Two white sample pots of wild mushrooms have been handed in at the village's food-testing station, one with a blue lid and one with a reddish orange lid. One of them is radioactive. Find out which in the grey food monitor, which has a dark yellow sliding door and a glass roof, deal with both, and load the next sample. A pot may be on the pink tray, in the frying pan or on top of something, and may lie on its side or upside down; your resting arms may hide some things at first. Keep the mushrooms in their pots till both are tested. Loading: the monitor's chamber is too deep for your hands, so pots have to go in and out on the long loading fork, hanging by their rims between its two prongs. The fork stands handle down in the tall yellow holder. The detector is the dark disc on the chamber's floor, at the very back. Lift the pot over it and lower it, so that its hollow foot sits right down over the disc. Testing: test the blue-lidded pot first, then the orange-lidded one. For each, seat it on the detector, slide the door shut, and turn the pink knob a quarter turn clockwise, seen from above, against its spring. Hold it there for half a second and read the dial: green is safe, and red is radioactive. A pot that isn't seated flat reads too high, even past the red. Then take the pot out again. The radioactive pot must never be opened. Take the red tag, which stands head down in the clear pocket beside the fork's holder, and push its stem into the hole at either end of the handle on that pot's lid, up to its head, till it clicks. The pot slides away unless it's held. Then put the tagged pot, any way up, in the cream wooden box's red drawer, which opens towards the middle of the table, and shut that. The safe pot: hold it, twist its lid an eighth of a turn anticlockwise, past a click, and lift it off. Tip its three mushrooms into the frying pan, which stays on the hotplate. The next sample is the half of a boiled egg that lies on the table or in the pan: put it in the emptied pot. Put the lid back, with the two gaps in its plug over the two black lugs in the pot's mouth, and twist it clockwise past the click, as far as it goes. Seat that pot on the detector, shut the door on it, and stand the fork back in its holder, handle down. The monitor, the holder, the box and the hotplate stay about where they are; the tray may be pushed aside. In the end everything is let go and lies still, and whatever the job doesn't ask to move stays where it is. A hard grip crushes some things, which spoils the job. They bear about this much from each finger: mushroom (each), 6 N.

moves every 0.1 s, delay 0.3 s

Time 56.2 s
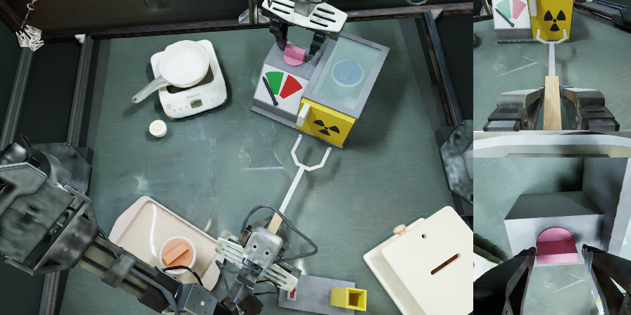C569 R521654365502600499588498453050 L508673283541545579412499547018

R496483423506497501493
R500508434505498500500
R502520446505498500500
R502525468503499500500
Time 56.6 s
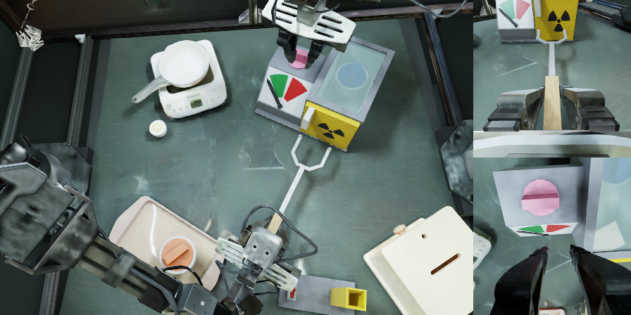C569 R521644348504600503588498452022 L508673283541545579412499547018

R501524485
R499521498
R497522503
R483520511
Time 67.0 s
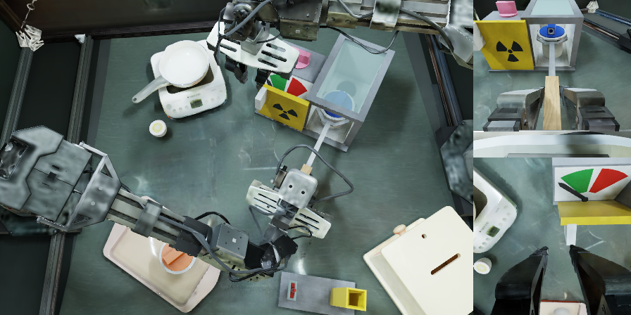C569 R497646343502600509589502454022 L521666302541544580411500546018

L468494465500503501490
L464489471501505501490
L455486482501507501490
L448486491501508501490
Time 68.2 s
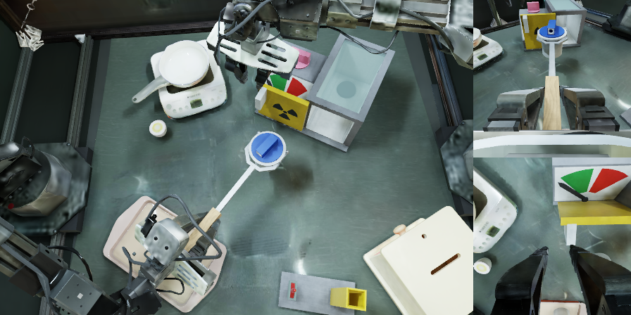C569 R497646343502600509589502454022 L477658281557545569422502563018

L458530504504508503490
L469530506504505503490
L483528506504502503490
L490527506505501504490
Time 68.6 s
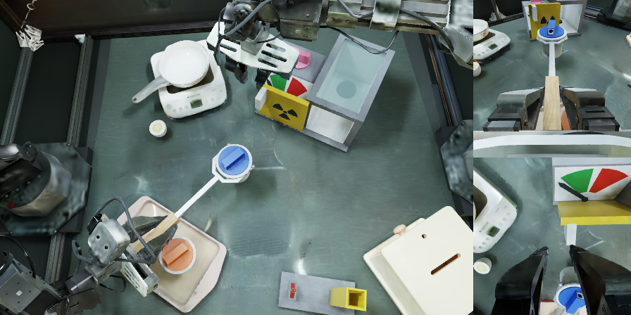C569 R497646343502600509589502454022 L458663280566544561430504572018

L494527506505501504490
L495527506506501503490
L495527506506500503490
L494527507506500503490
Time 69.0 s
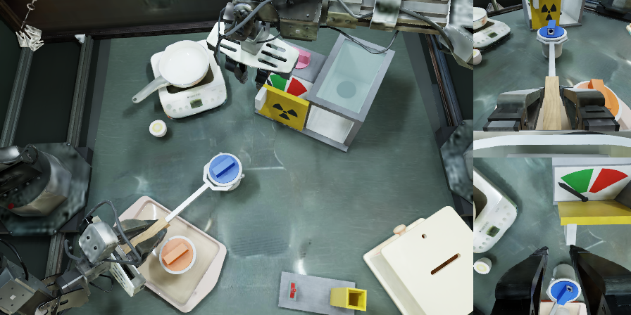C569 R497646343502600509589502454022 L453668280567545559432505573018

L494522506505501503490
L494516506505500503490
L493512504505500503490
L491510503504500503490
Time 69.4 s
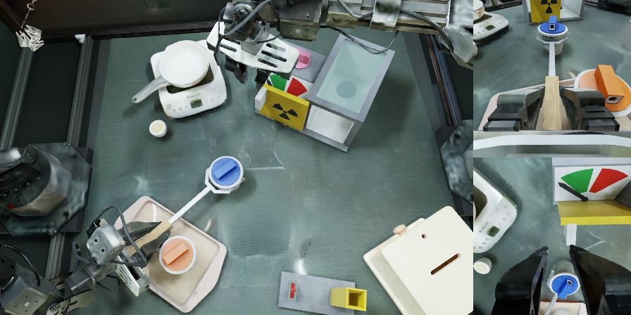C569 R497646343502600509589502454022 L453675280567545559432504574018

L479509492504500502490
L468508481504500502490
L462505474503500502490
L461503474502500502490
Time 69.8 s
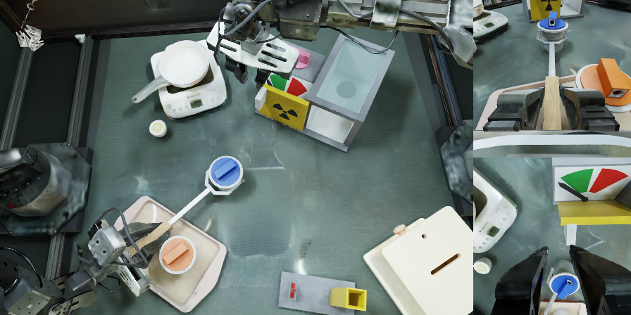C569 R497646343502600509589502454022 L453677280567545559433503574018

L465493479498501501490
L470483482494502500490
L476471486487503499490
L480464490483505499490
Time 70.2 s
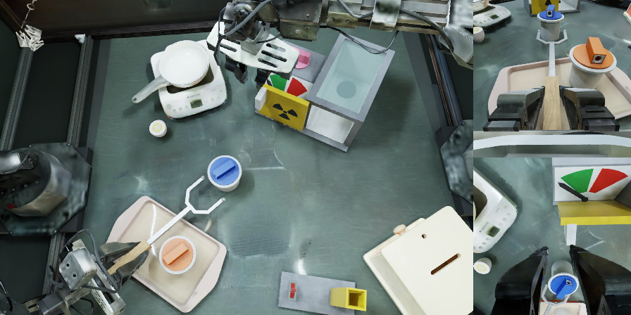C569 R497646343502600509589502454022 L441676269568546557433505574018

L481462494480506500490
L480463497479506500490
L477463495478508501490
L475464493477509502490
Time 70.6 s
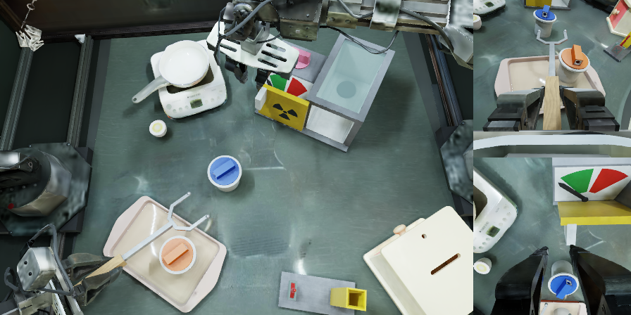C569 R497646343502600509589502454022 L435663261572555542437525574018

L467472490480513504490
L460478487483516506490
L453499486497519505490
L451517487509520504490
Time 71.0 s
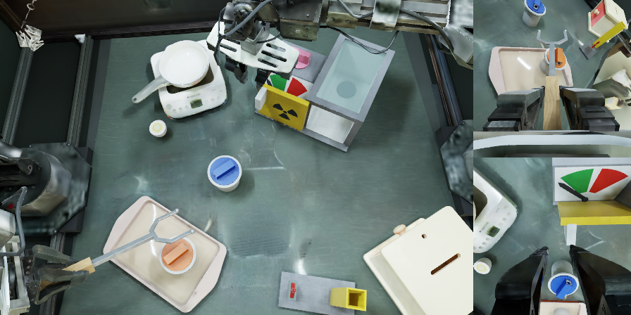C569 R497646343502600509589502454022 L427647258575565514444550566018

L456536491522518499490
L463547497532515493490
L473552502535511489490
L479550503534508487490
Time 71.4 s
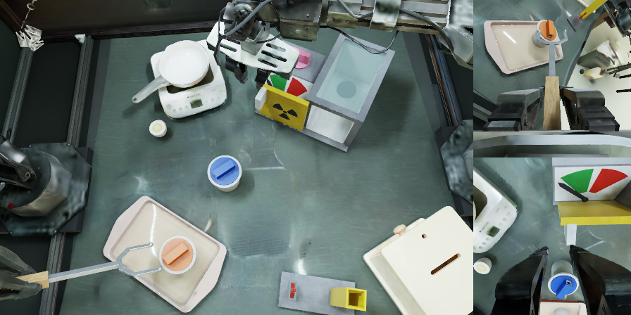C569 R497646343502600509589502454022 L412644252572569492456554572018

L484547504532506486490
L485545503530505486490
L493542506525505487490
L502538509521504488490
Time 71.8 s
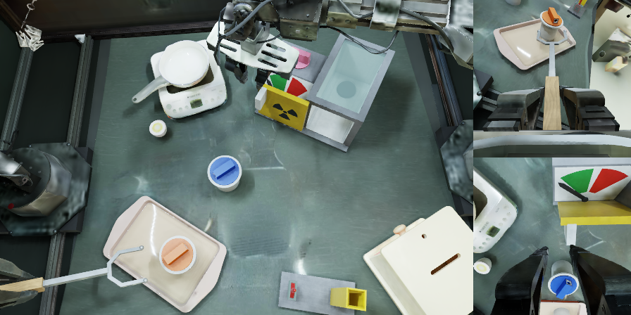C569 R497646343502600509589502454022 L404657252577564504470531590018

L509529509515503492490
L512522509511501494490
L509514508508500496490
L507509509506499497490
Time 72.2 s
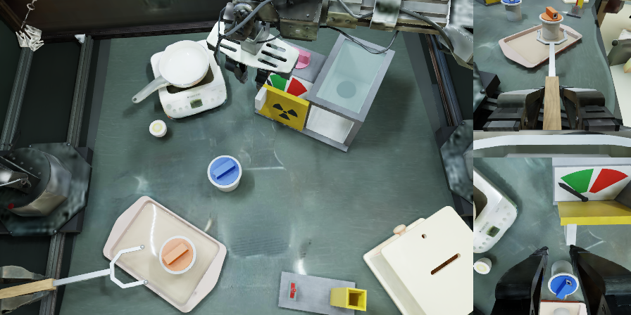C569 R497646343502600509589502454022 L401670253585550515478508597018

L504506509506499498490
L504506509505499498490
L504506509505499498490
L504505509505499497490
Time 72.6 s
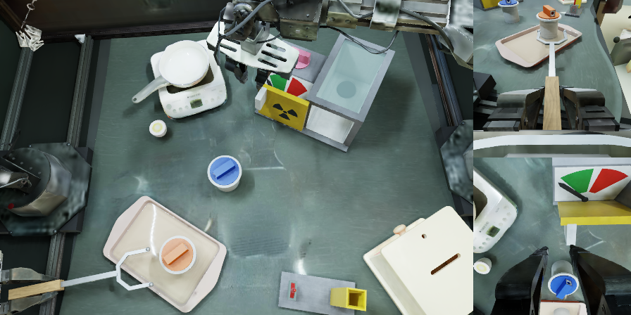C569 R497646343502600509589502454022 L403674252587546516480504598018

L503504508504499498490
L502502506503500499490
L501501504
L501500502
hold
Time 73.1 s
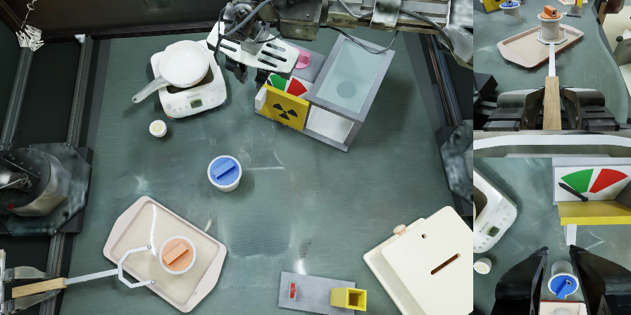C569 R497646343502600509589502454022 L404675254588545518480501598018

hold
hold
hold
hold
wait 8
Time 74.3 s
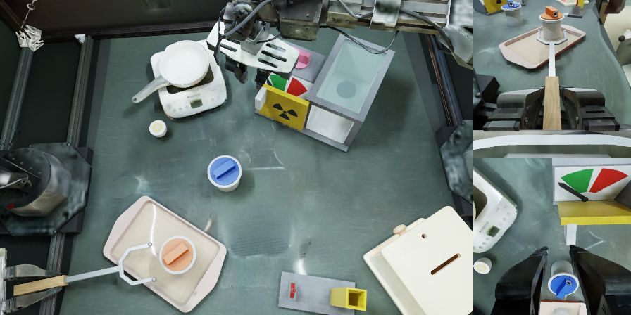C569 R497646343502600509589502454022 L404675255588544518480500598018

R505503495499500499500 L506501501
R509507490498501498500 L512501501
R510508490499501497500 L523501504
R508504492 L531501505499499501490
R504502493 L532501505
R503501496 L529500504
R502500497 L527500505
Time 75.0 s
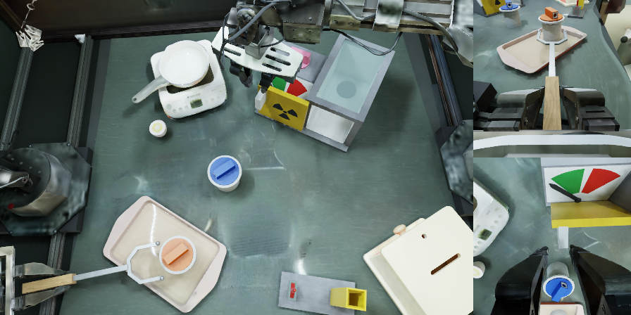C569 R500648341504600508588500453022 L409676256588544519480499598018

R501500497 L525500503
R501501497 L518500503
R501501497 L511500502
R501500498 L505496500
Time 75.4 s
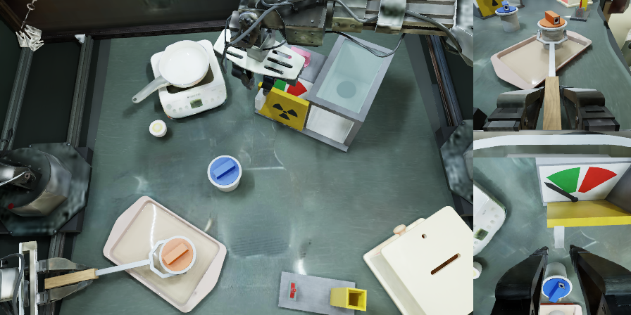C569 R501649341505600508589499453022 L419676258587545519479499598018

L502492499
L501484500
L501477500
L503473501
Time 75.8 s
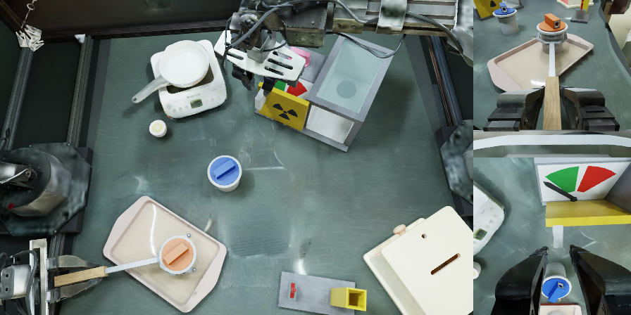C569 R501649340505600508589499453022 L423675259587545519479499598018

L505470502499498500490
L522478506499493499490
L537486509499489499490
L551494511499485499490
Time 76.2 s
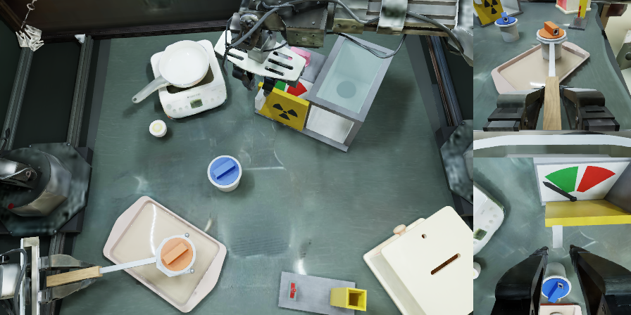C569 R501649340505600508588499453022 L424668259587546518480499598018

L557498509498484500490
L560500508498484500490
L562501508498484499490
L563500508498484498490
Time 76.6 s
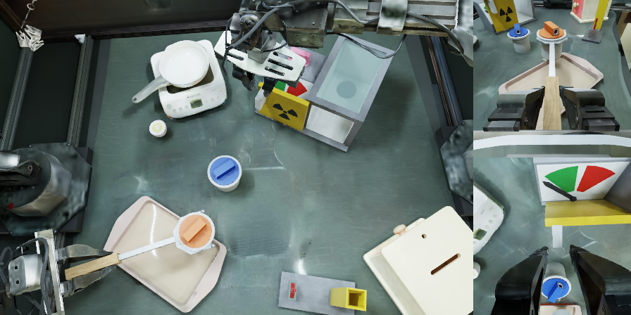C569 R501649340505600508589499453022 L436664264584545531466498594018

L563500508499484498490
L564500508498484499490
L565499508498485498490
L566498509498485498490
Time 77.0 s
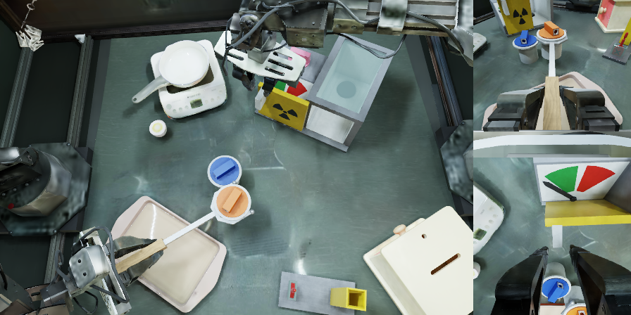C569 R501649340505600508589499453022 L454665269576546546449498586018

L567497509498484497490
L567497510498484497490
L566496511499483497490
L566495512499483497490
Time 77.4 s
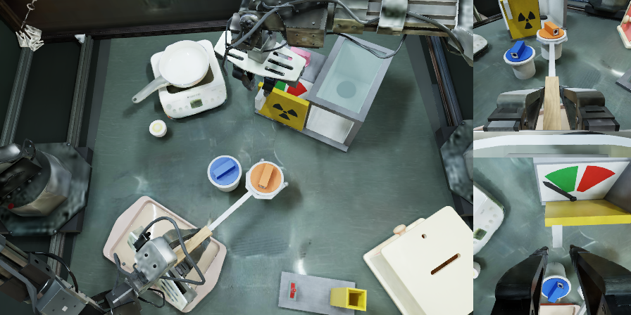C569 R501649340505600508589499453022 L474666275565546561433497574018

L566494512498483496490
L555493509498487496490
L543492508498489496490
L527490502498494496490
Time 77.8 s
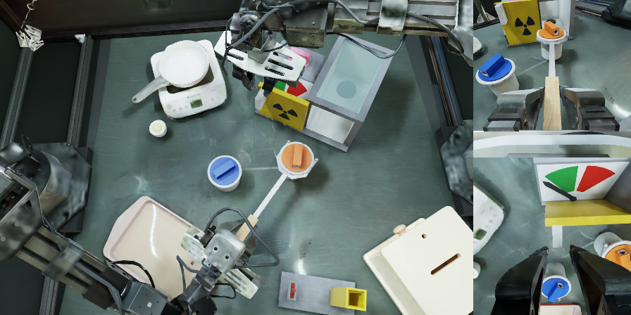C569 R501649340505600508589499453022 L498668281549546574418496557018

L516488498498498496490
L509488496498500496490
L509488495498501496490
L509488495498501496490
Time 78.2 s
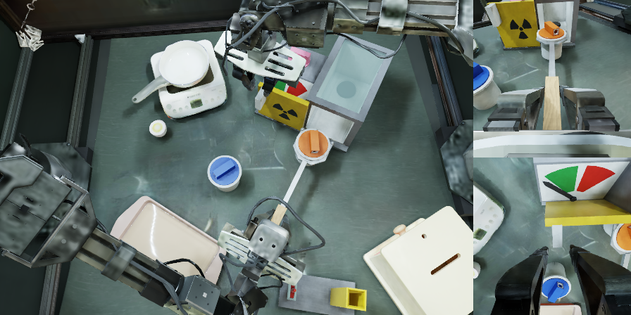C569 R501649340505600508589499453022 L509669285540546580411496546018

L508488495499501496490
L507490497499501497490
L505492497
L503493498
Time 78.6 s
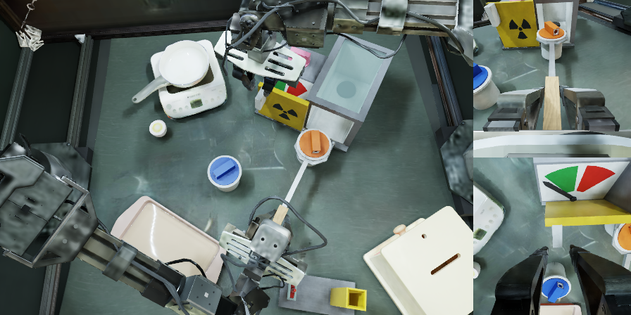C569 R501649340505600508589499453022 L510669285540546579411497546018

L502494499
L502495499
L501497499
L501496500
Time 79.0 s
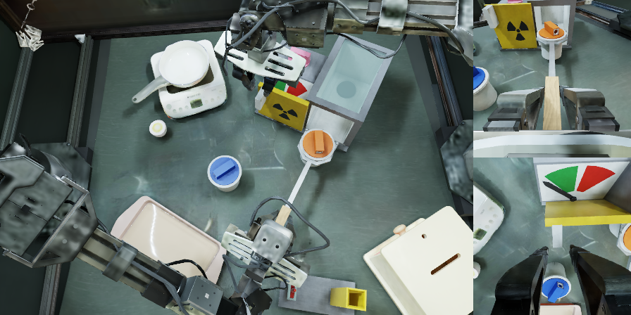C569 R501649340505600508589499453022 L511668284541546579412498547018

L501497499
hold
hold
hold
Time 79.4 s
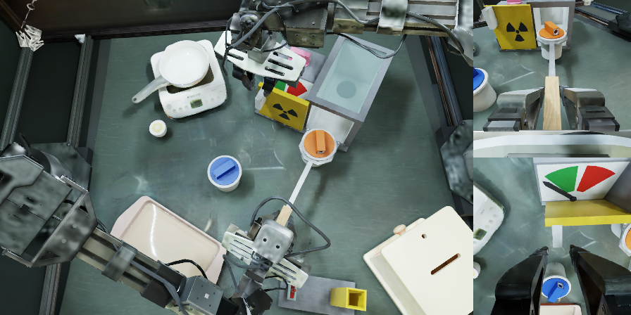C569 R501649340505600508589499453022 L512667284541546579412499547018

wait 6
L500499500501500499490
L500498500501500497490
L500498499
L499500499
L498500500
L497500500
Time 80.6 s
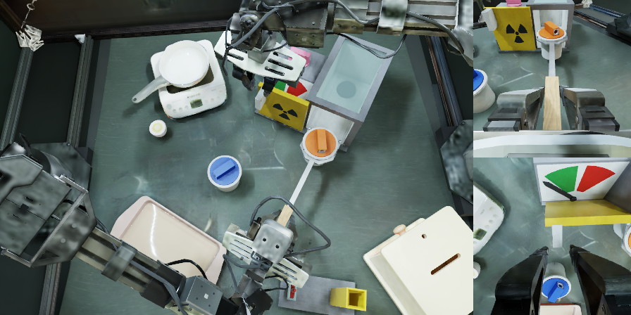C569 R501649340505600508589499453022 L512666284542545579412501547018

L502500508
L506502516
L512503527
L517502538
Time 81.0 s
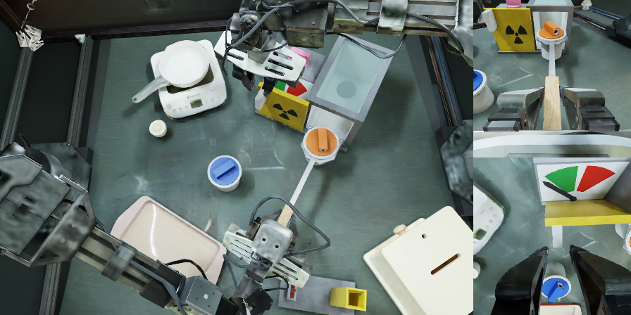C569 R501649340505600508589499453022 L513666284543544579412502547018

L519502543
L520501543
L520499542
L521499541
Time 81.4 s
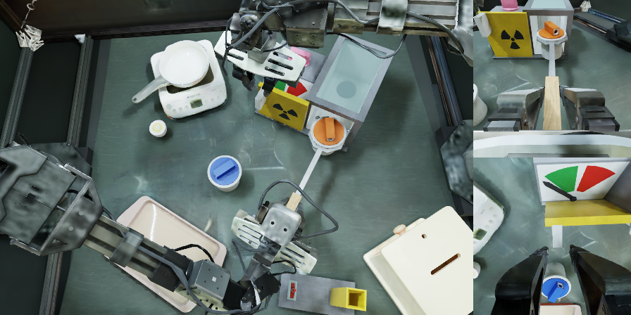C569 R501649340505600508589499453022 L517666292544544579412502548018

L522497538
L522497536
L520501534
L519504532
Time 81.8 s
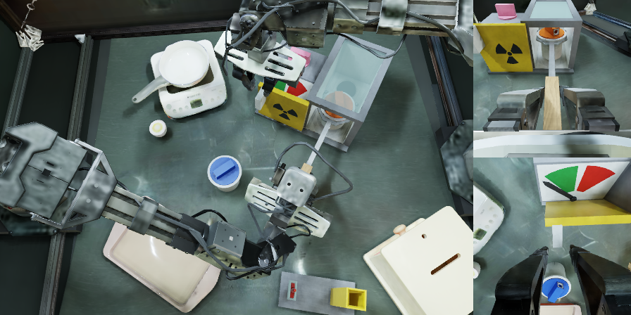C569 R501649340505600508589499453022 L523665306543544579412501547018

L516509529
L515510526
L512512519
L509512514
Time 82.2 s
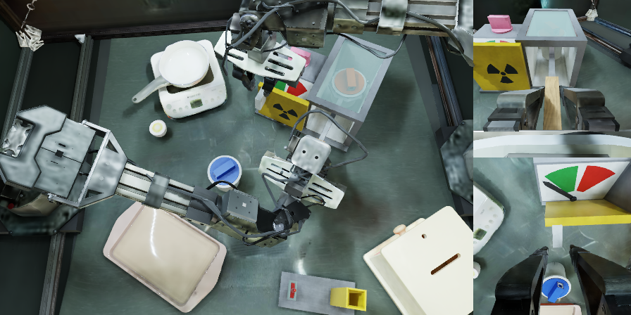C569 R501649340505600508589499453022 L529663317543544579412502547018

L505510508
L504508503
L503508502
L502507502
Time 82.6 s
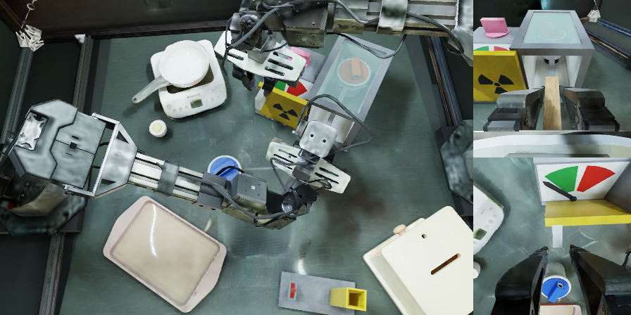C569 R501649340505600508589499453022 L532664323543544579412502547018

L501508502
L501507503
L501506502
L501503503
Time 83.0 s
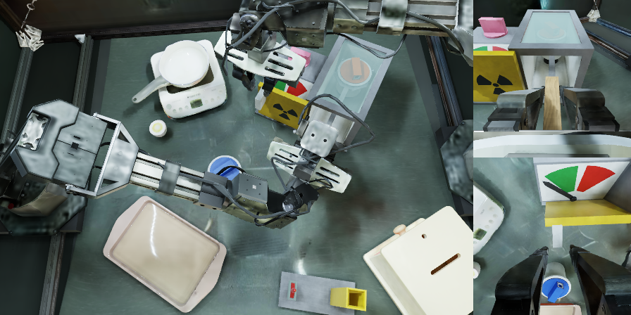C569 R501649340505600508589499453022 L533664323543544579412502547018

L501501502
hold
hold
hold
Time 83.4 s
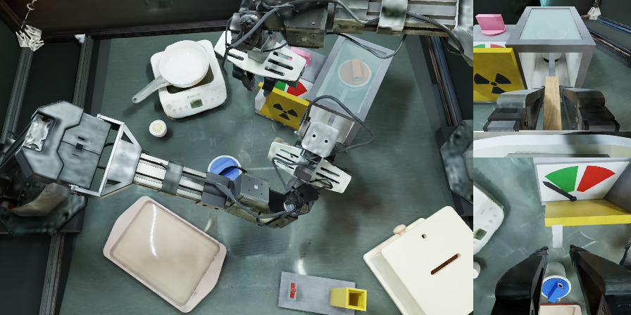C569 R501649340505600508589499453022 L533666324543544579412501547018

L500502500
L500503501501500500490
L500504501
L500506502
L499503502
L499502502
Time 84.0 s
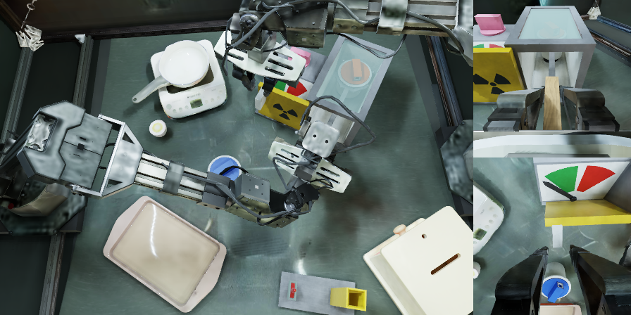C569 R501649340505600508589499453022 L533666324543544579412501547018

hold
hold
L499503501
L499506501
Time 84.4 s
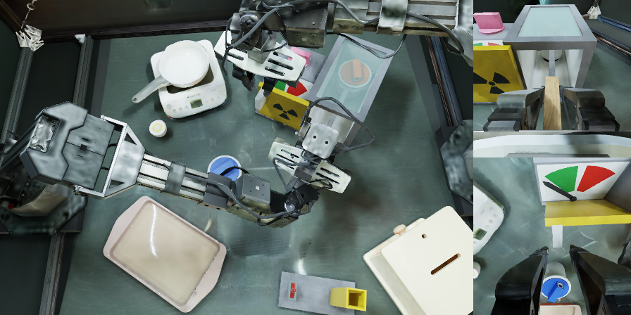C569 R501649340505600508589499453022 L533667324543543579412500548018

L499510501
L499512501
L499516501
L499518501
L499515500
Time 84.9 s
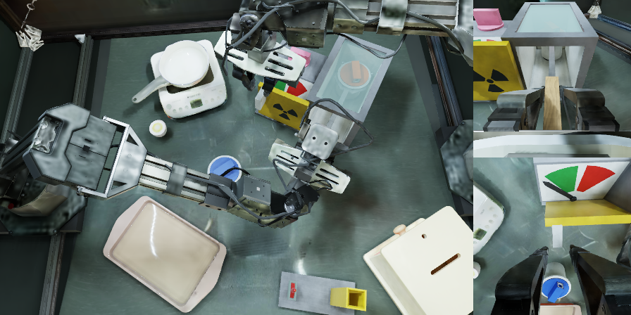C569 R501649340505600508589499453022 L533669324543543579412501547018

L498512500
L498507500
L499504501
L498503499
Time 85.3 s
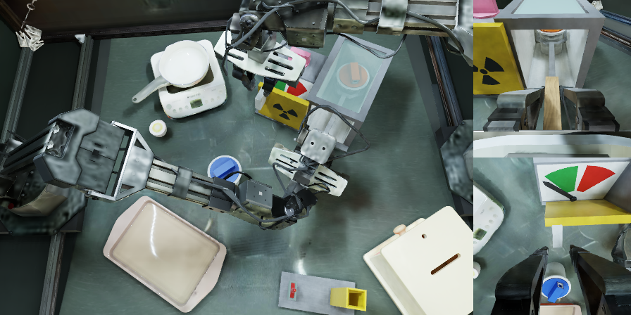C569 R501649340505600508589499453022 L533674324543543579412501547018

L497503498
L492502488
L487501479
L482500467
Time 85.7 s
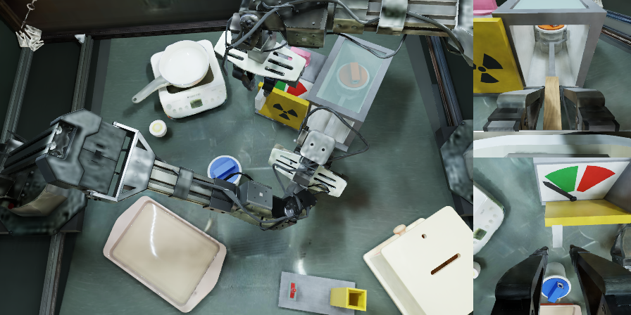C569 R501649340505600508589499453022 L533675324543543579412501548018

L479498458
L475493451
L471491448
L467492446
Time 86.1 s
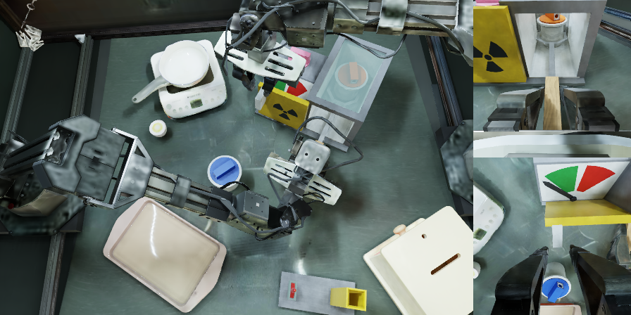C569 R501649340505600508589499453022 L530677319542543580411500547018

L466492445
L465491444
L465492446
L470493456
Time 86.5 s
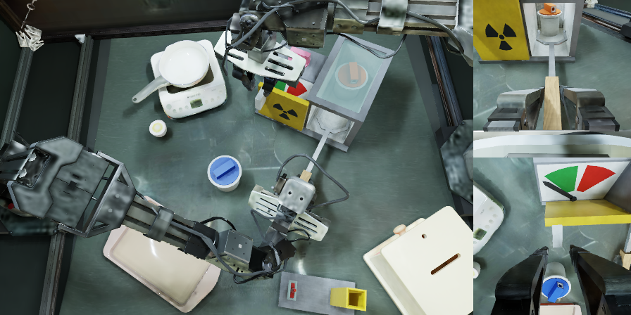C569 R501649340505600508589499453022 L522675302543543580412500547018

L475493464
L484495482
L491495493
L495495499
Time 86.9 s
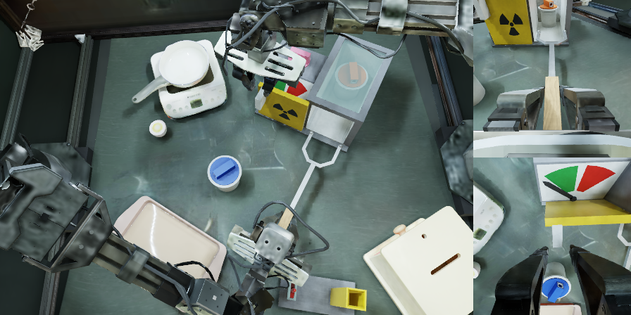C569 R501649340505600508589499453022 L514674285543543579412500548018

L496494499
L496495499
L496496499
L497498500
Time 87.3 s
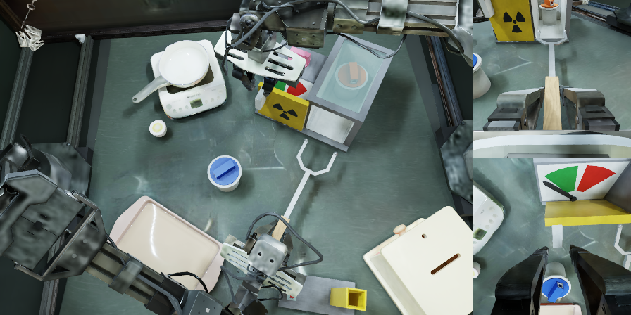C569 R501649340505600508589499453022 L511674281543543580412500548018

L498500500
L499501499
hold
hold
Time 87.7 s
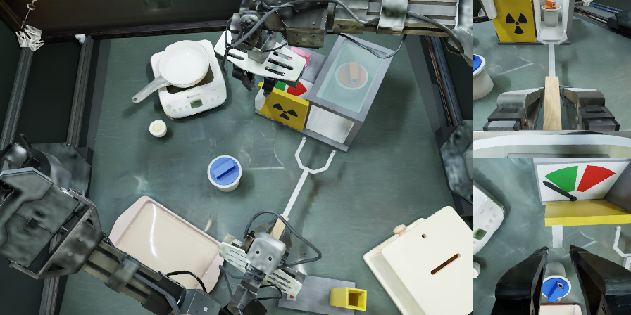C569 R501649340505600508589499453022 L510672281543543580412501547018

R499504500
R499508500
R500516501
R502525501499499499500
R507527498
R512526495
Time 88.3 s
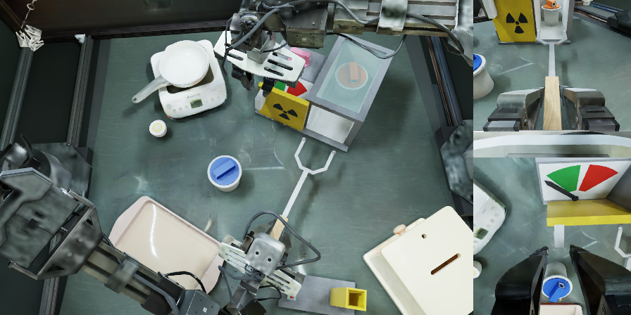C569 R500650340504600508589500454022 L510672281543543580412501547018

R526518487
R538507480
R546501473
R549501471
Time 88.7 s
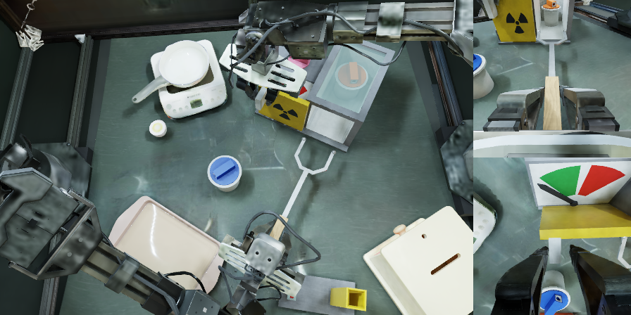C569 R502657340504600508589500454022 L510672281543543580412501547018

R542501476
R534502481
R523503487
R516504490
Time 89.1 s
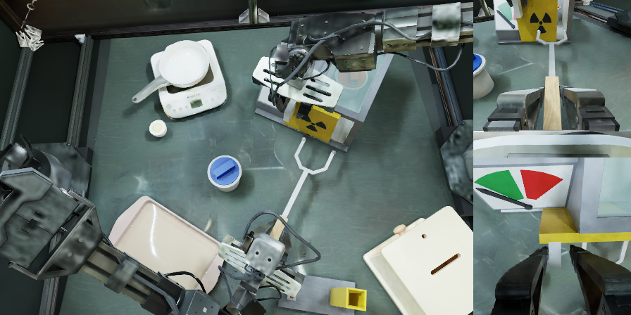C569 R518658332504600508589500454022 L510672281543543580412501547018

R508502495
R503500498
R499486502500497498500
R496472505499494498500
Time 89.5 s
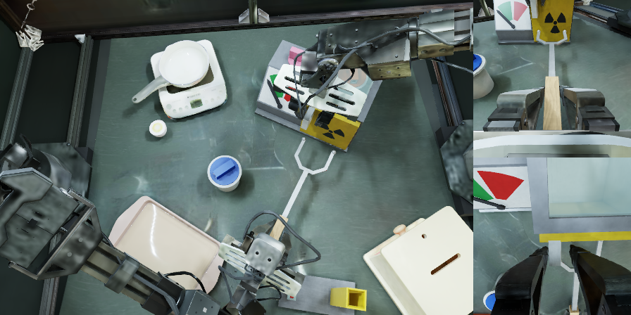C569 R525657328503600508589501454022 L510672281543543580412501547018

R495462514499483498511
R496459522499474499511
R498467534498464499507
R498475541498457499500
